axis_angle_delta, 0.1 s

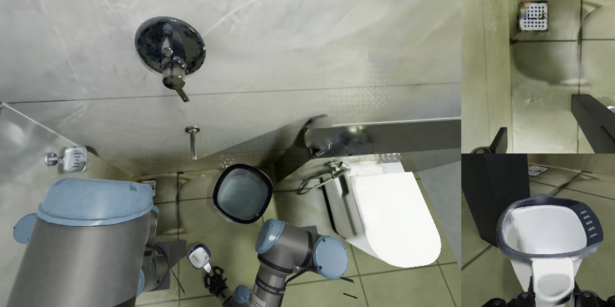R -116 106 107, 69 48 -53, 57 -82 -1, 33. L 157 494 600, 0 0 -100, 1 -100 0, 87. Camera 121 26 1457, 34 -9 -94, -9 -99 6

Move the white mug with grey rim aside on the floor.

right position: 0.0 -0.1 -0.5; rotation: -0.60 -0.78 -0.18 0.3; gripper: 0.0
left gripper: 8.7
